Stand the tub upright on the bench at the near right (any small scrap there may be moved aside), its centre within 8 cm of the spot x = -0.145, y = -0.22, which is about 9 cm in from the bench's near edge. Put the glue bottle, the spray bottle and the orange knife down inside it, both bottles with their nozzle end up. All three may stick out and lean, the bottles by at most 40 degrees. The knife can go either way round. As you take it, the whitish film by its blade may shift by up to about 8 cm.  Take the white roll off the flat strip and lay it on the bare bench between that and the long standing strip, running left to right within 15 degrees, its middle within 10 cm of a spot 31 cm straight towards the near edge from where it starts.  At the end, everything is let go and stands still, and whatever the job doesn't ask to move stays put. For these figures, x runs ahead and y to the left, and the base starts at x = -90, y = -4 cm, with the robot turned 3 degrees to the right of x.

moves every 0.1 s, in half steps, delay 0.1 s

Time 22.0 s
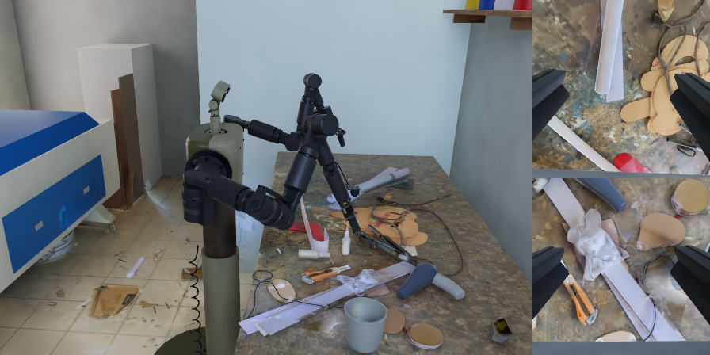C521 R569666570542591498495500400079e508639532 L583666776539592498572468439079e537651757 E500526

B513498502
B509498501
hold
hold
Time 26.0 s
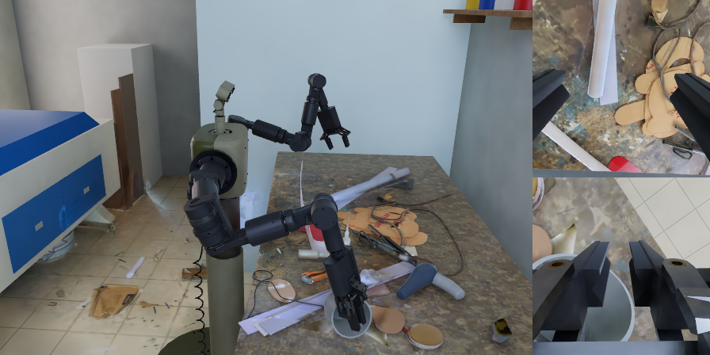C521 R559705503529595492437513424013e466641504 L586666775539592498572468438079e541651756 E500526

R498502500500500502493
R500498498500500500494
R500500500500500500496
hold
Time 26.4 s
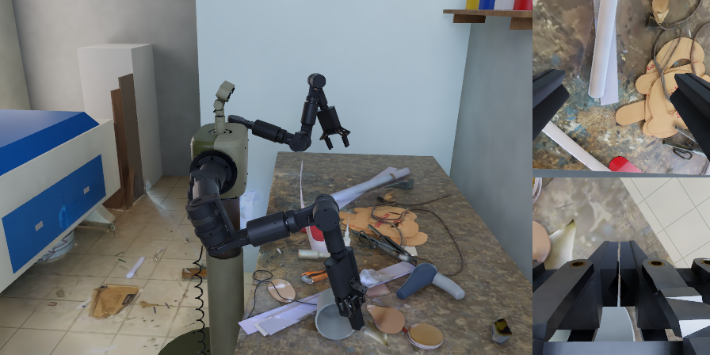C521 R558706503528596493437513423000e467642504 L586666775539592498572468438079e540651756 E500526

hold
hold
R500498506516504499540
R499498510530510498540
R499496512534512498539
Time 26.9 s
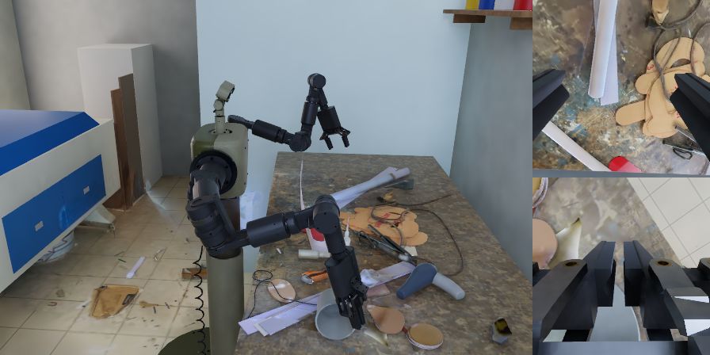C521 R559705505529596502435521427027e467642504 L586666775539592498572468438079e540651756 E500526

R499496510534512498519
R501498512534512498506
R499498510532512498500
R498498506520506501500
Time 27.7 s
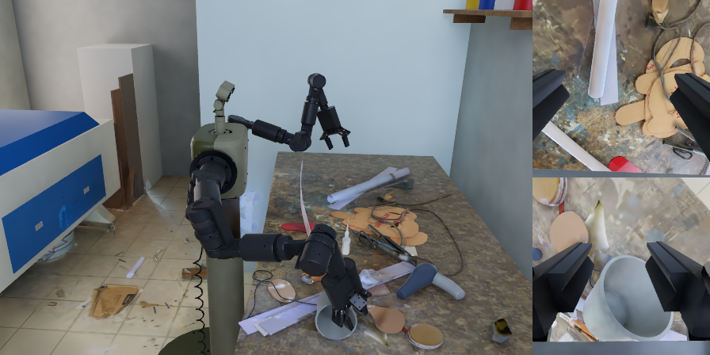C521 R558704508533587535427547451045e467644504 L586666775539592497572468438079e541651756 E500526

R500498506524510498500
R500498506522508499500
R499498508522508499500
R501496508524508498500
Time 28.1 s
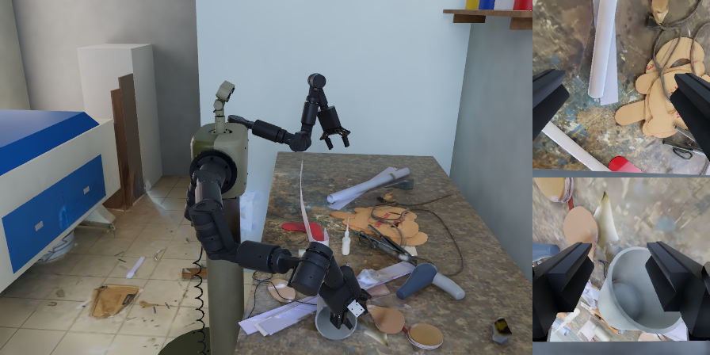C521 R558703510537580547425555465045e468645504 L586666775539592497572468438079e541651756 E500526

R500498506522506499500
R501498508522506499500
R499496508526508500500
R499498508522508501500
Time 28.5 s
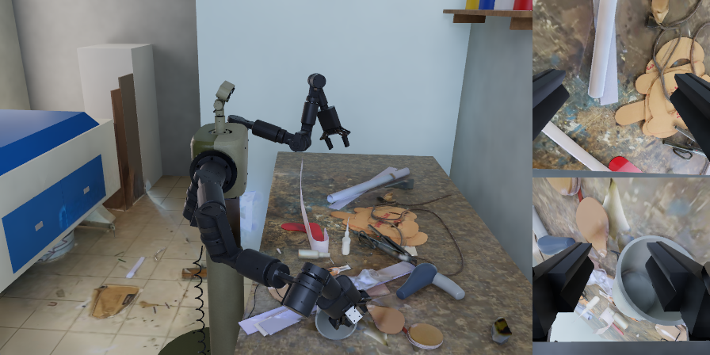C521 R558702511540570559423561480045e470647505 L586666775539592497572468438079e541651756 E500526

R500500506510504499500
hold
hold
hold
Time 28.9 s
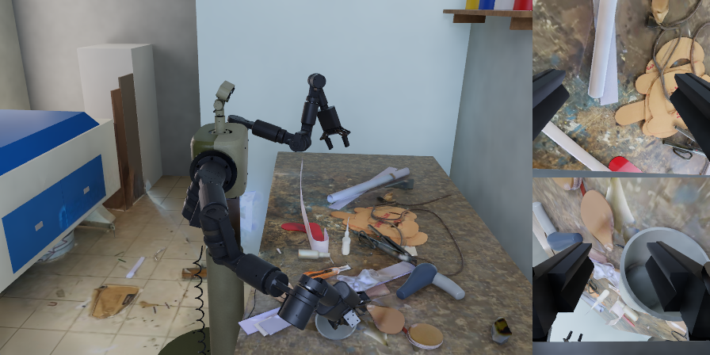C521 R558703512541567562423562484045e470649505 L586666775539592497572468438079e541651756 E500526

hold
R499502510498500500495
R495508520498500500495
R491512523496502500500
R493510520
R499510520498500500495
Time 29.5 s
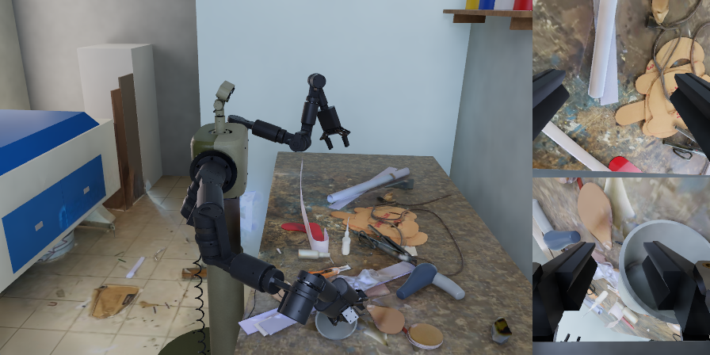C521 R557704517542568560423562483039e464648504 L586666775539592497572468438079e541651756 E500526

R505514520500500500495
R507514522
R507514522
R507514522
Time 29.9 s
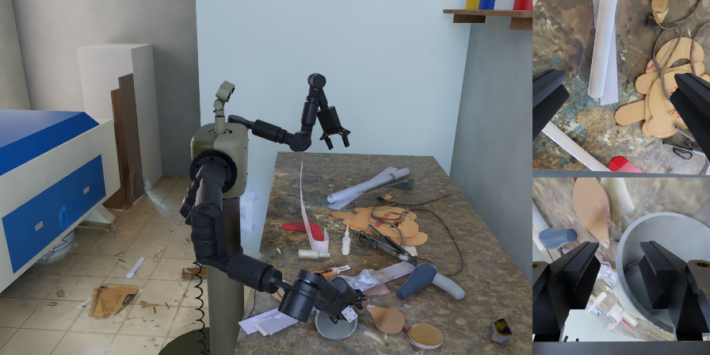C521 R559707522542568560423562483034e462648503 L586666775539592497572468438079e541651756 E500526

R505510518
R503506512
R503506510
R502504506500500500494
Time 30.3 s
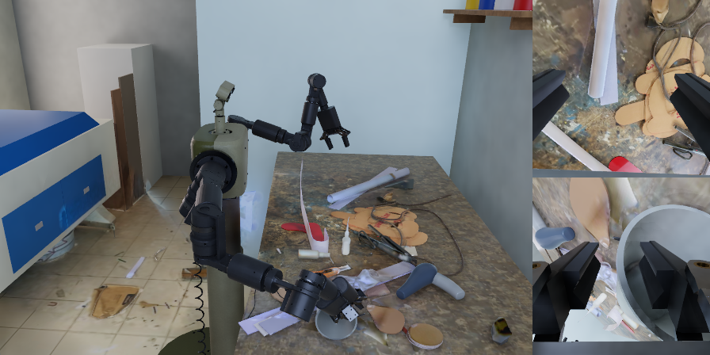C521 R559709525542568560423562483034e461648503 L586666775539592497572468438079e541651756 E500526

R500502500500500500494
R500500500500500500489
R500500500500500500489
R500500500500500500489
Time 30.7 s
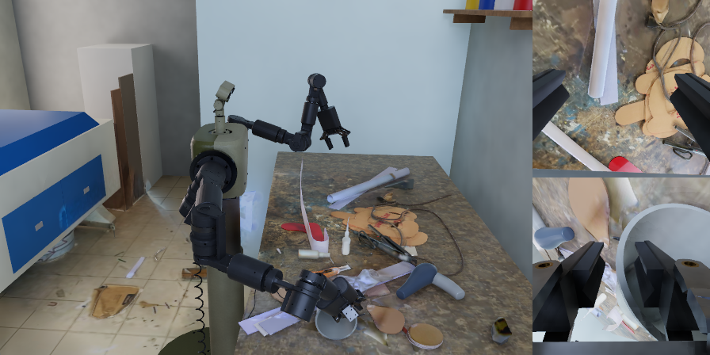C521 R560709525542568560423562483019e461648503 L586666775539592497572468438079e541651756 E500526

R500500500500500500490
R500500500500500500492
R500500500500500500493
R500500500500500500495
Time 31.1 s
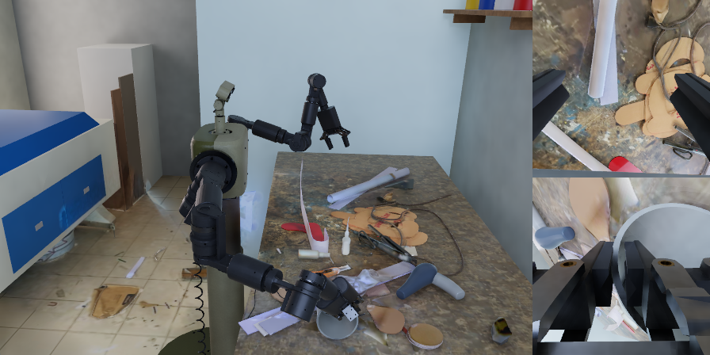C521 R560709525542568560423562483009e461648503 L586666775539592497572468438079e541651756 E500526

R500500500500500500495
R500500500500500500495
R500488500500500500504
R500476500
R500472500
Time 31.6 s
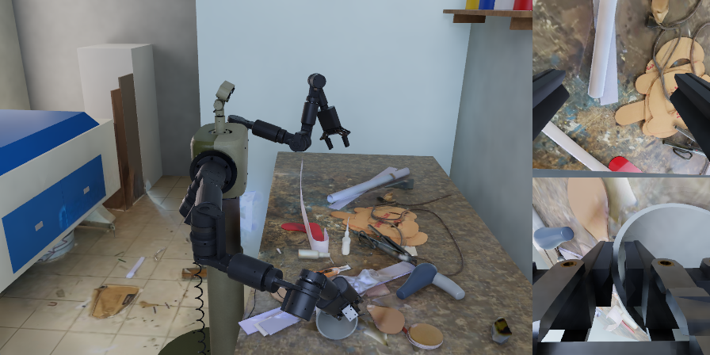C521 R559707525541569560423561483008e461647503 L586666775539592497572468438079e541651756 E500526

R500472500
R500472500
R500474500
R502474500
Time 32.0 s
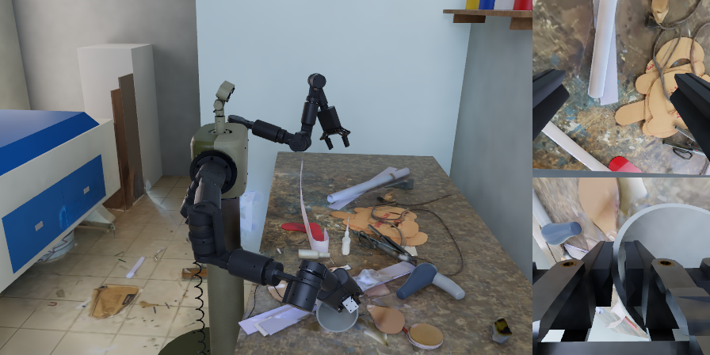C521 R559701525541568560423562483008e461646503 L586666775539592497572468438079e541651756 E500526

R502472500
R500472500
R500472498
R500472498
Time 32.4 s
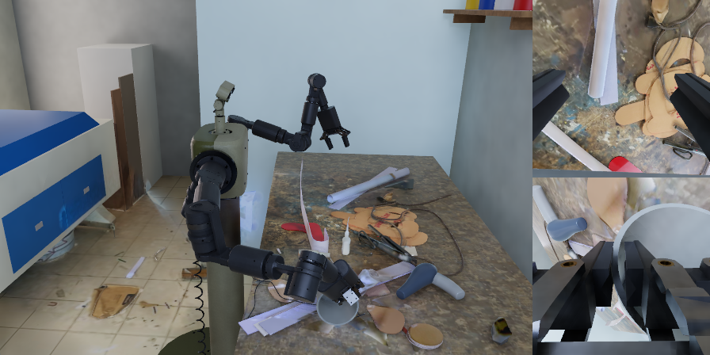C521 R559695525541569560423561483008e461645503 L586666775539592497572468438079e541651756 E500526

R502474500
R502476500
R500472502
R500470502
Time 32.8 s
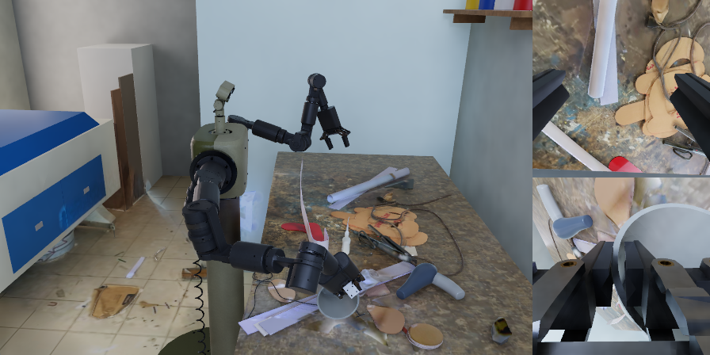C521 R559690524541569560423561483008e462644503 L586666775539592497572468438079e541651756 E500526

R500472500
R500472500
R502474500
R502486500
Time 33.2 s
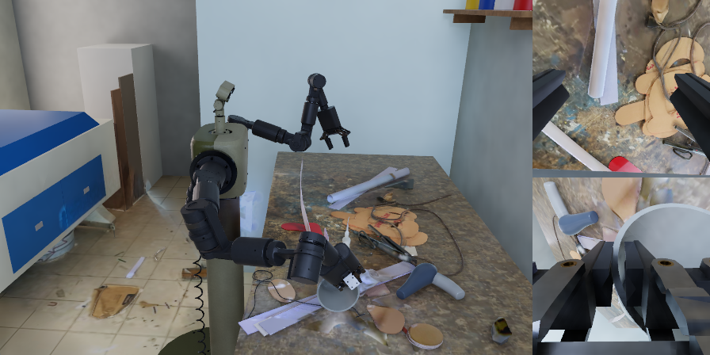C521 R559684525541569560423561483008e463644503 L586666775539592497572468438079e541651756 E500526

hold
hold
hold
R500500502498500498500e496500500
R501500510496494496500e498500500
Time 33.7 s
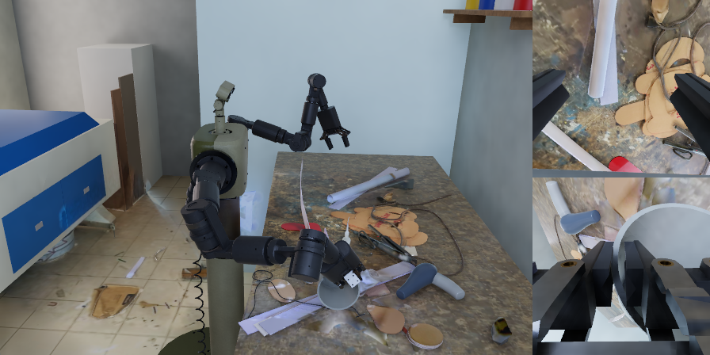C521 R560684525542569560424562482008e464644503 L586666775539592497572468438079e541651756 E500526

R503500522496486494500e506500502
R504500532493480488500e506500502
R505500542491474485500e504500502
R503500550489470483500e508500501
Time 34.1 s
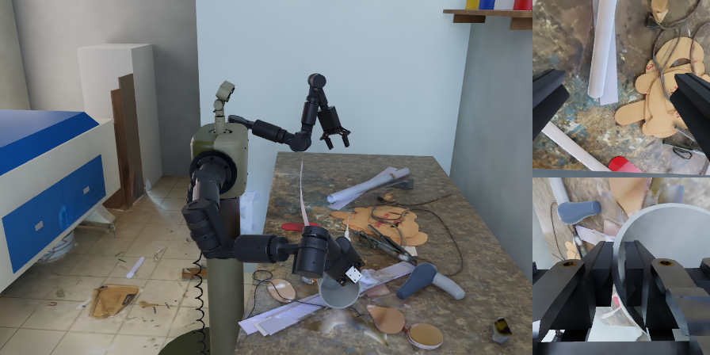C521 R560684530539569561432566468008e465643504 L586666775539592497572468438079e541651756 E500526

R504500560487466479500e508500501
R500502566486460477500e510500503
R497502572486454475500e514500503
R495500580486450471500e514500503
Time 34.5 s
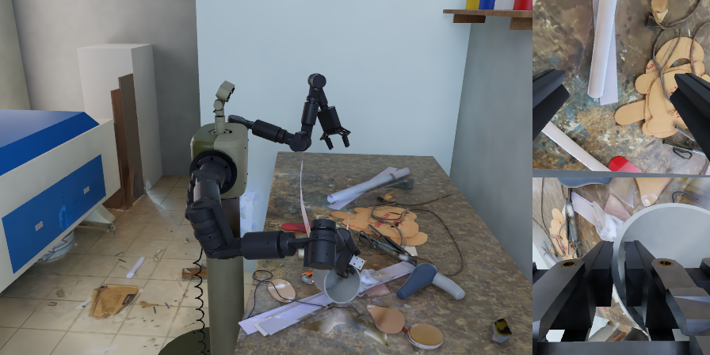C521 R560684545532569565459572444008e467643504 L586666775539592497572468438079e541651756 E500526

R490500587486450467500e512500503
R484500591486446467500e512498503
R476502592488442467500e518496505
R470502596490440465500e516496505
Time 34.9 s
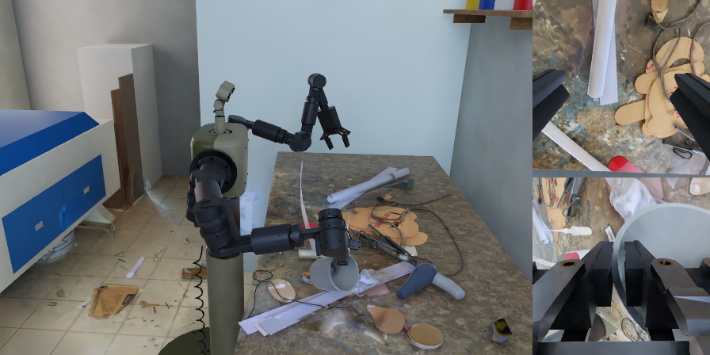C521 R556685564522569569505569428008e470643505 L586666775539592497572468438079e541651756 E500526

R464502597489440463500e514496505
R458502595491440462500e514496505
R448504594493438462500e516496505
R442506590495436462500e516494507
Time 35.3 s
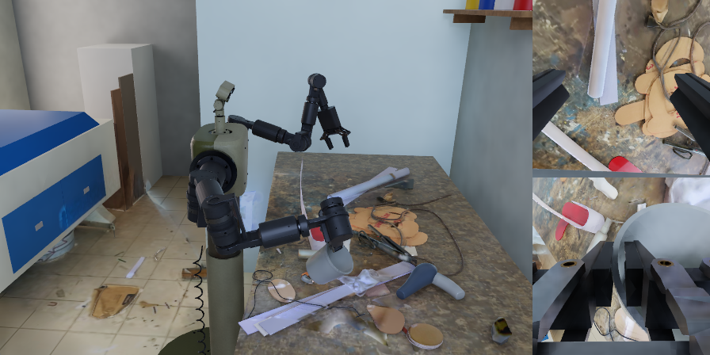C521 R547685584509570571557555439008e474642506 L586666775539592497572468438079e541651756 E500526

R438506586497438462500e516492507
R433504583500438464500e516492507
R427506575502440468500e516492507
R424506569504442468500e515492507
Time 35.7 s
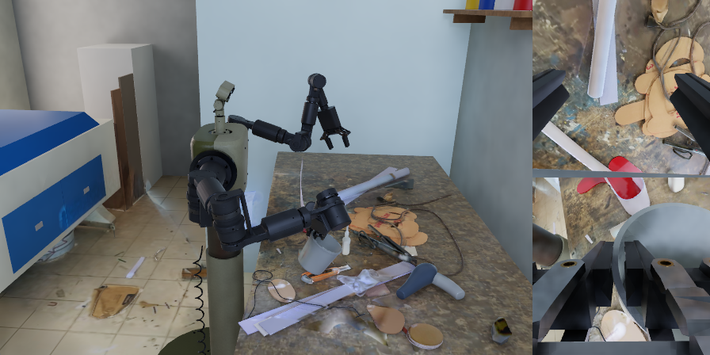C521 R533687602494570572591534475008e478640508 L586666775539592497572468438079e541651756 E500526

R426506559506446470500e512490505
R425506553506448472500e513490507
R427504545506450474500e515492507
R428504539507454478500e513492507
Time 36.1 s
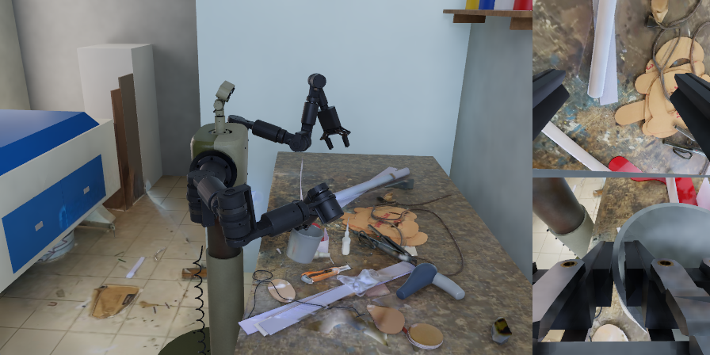C521 R517688614481569570598512515008e480639509 L586666775539592497572468438079e541651756 E500526

R432506533507458480500e510490505
R440504526507464482500e508492503
R447504522507468485500e506494504
R455504515507474487500e506494504
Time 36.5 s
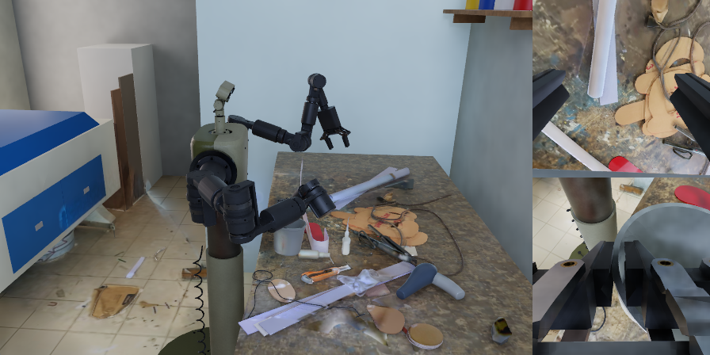C521 R503689620471569566590497543008e483637510 L586666775539592497572468438079e541651756 E500526

R463502511505480492500e502496502
R474500508504486494500e504496502
R486500505502492496500e502498502
R494500502e502498500
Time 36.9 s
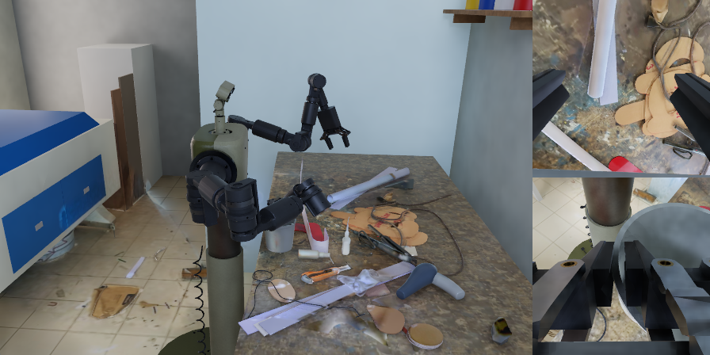C521 R497689622467569565585491553008e483636511 L586666775539592497572468438079e541651756 E500526

hold
hold
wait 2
R500512500
R498524498
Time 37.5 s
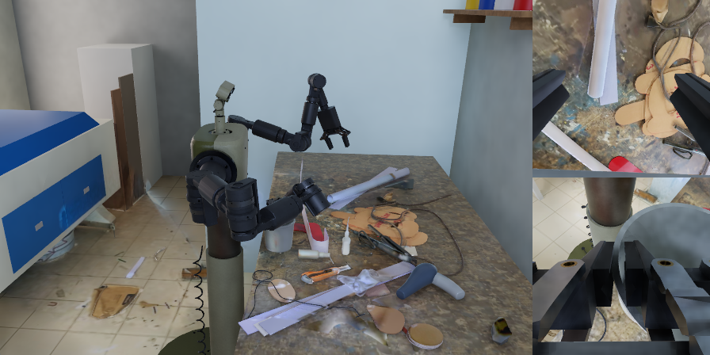C521 R497690622467569565584490553008e483636511 L586666775539592497572468438079e541651756 E500526

R498528498
R498528500
R498526500
R498526498
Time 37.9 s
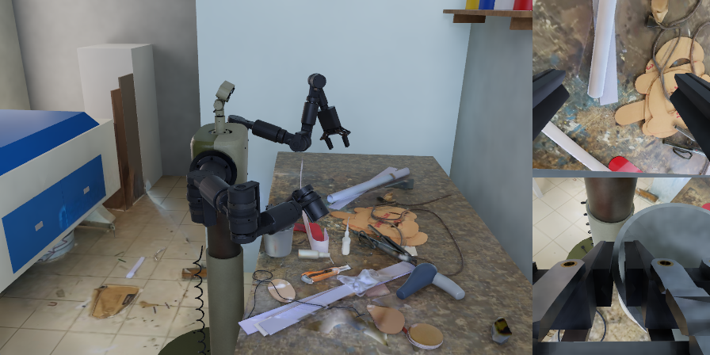C521 R497696622467569565584490553008e483638510 L586666775539592497572468438079e541651756 E500526

R498528498
R498528498e498496500
R500528498e500494500
R498526498
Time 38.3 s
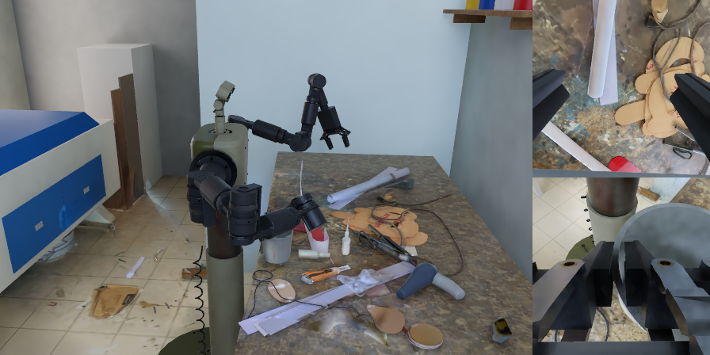C521 R496702621467569565584490553008e483639510 L586666775539592497572468438079e541651756 E500526

R498520500
R500516500
R500508500500500500518
R500502500500500500518
